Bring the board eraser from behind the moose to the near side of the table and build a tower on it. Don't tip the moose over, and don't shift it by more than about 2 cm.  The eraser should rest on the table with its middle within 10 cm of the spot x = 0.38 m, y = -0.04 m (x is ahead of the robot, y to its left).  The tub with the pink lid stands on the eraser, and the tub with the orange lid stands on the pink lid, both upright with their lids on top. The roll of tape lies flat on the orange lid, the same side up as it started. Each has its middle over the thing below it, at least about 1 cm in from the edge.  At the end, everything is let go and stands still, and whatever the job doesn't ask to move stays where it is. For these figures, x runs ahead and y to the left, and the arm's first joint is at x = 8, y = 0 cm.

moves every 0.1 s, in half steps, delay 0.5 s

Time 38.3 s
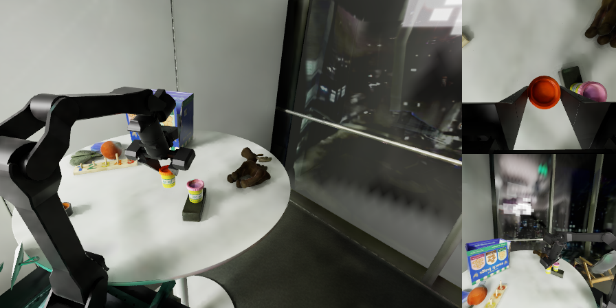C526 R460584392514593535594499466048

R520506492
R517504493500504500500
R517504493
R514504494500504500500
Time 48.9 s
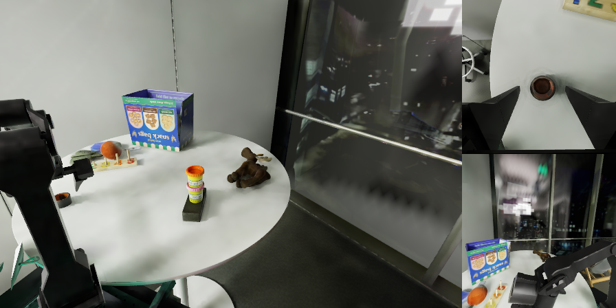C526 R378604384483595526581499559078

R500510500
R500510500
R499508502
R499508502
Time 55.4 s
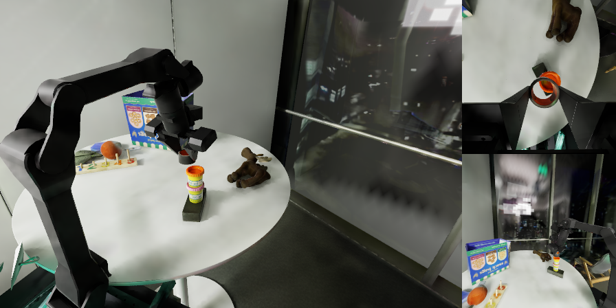C526 R475570384517595526586498449043

R509506500
R509506500
R506506501500502500500
R504504502
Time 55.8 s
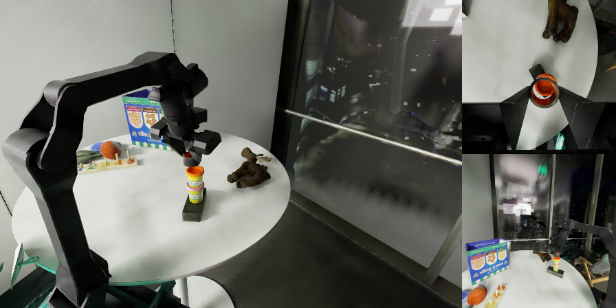C526 R477572384518595526586498448043

R502506501
R500508500
R500510500
R500506500
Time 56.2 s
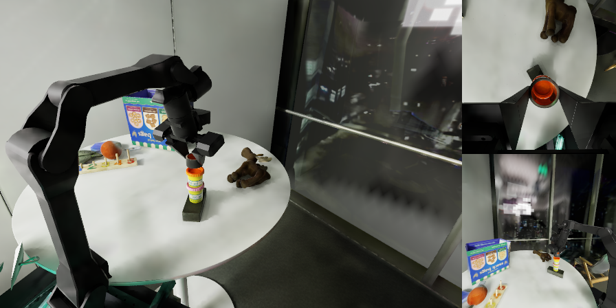C526 R479573384518595526585498447043

R500506500
R500508500
R500508500
R500506500
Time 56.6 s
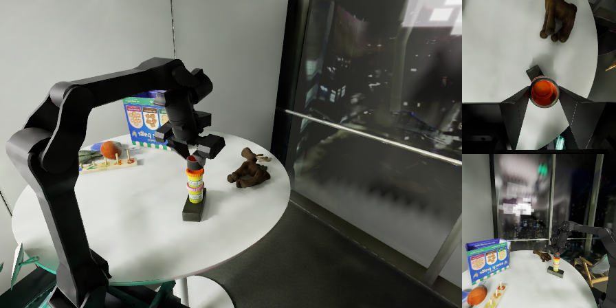C526 R479574384518595526585498447043

R500504500
hold
hold
hold
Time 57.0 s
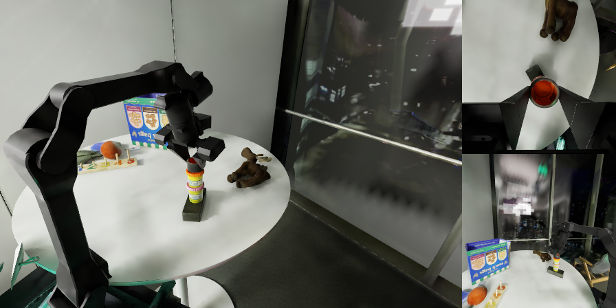C526 R479576384518595526585498447043

hold
R500500500500500500529
R500502500499500502529
R497500501500500500518
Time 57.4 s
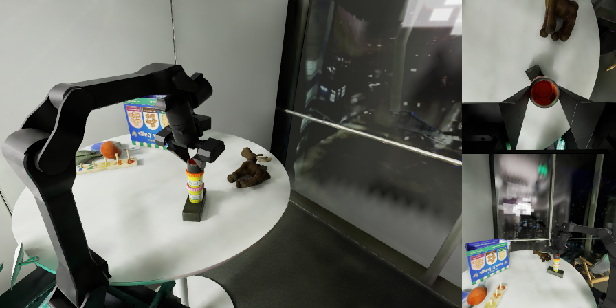C526 R479576384518595526585498447043

hold
hold
hold
hold
R496476494504500500500
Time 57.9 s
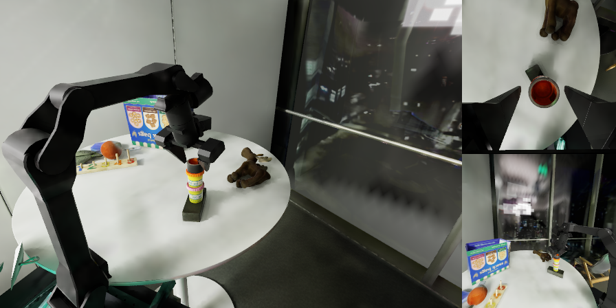C526 R479577384518595526585498447072

R494452488508500497500
R480426468512500493500
R469416449514500489500
R477448465510500494500
R493484488
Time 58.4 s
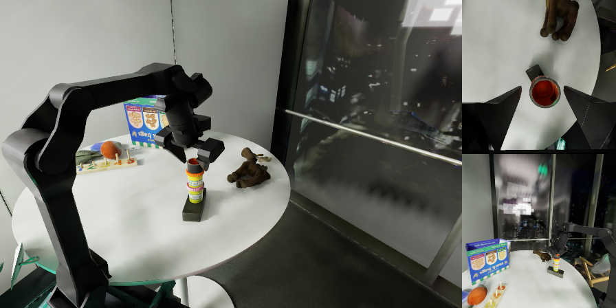C526 R479575384518595526585499447072

hold
hold
hold
hold
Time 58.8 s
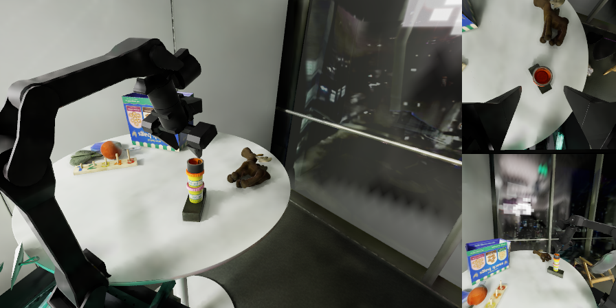C526 R474561377523591535585499447072

hold
hold
hold
hold
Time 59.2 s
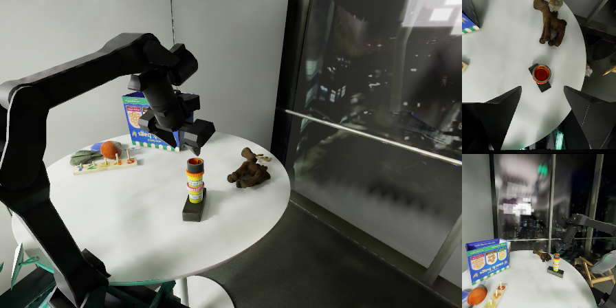C526 R475561377523591534584499446072

hold
hold
hold
hold
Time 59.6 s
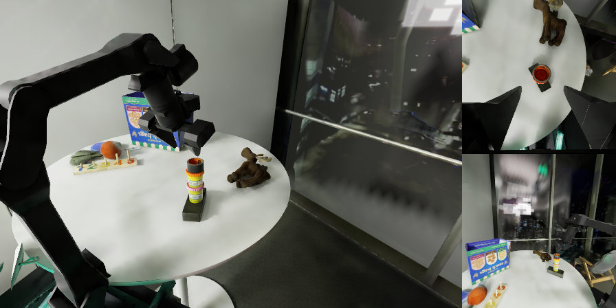C526 R475561377523591534584499446072

hold
hold
hold
hold
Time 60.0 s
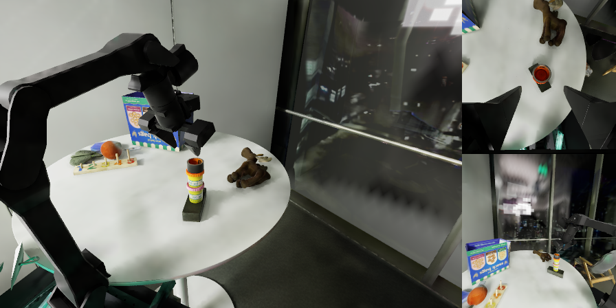C526 R475561377523591534584499446072

done
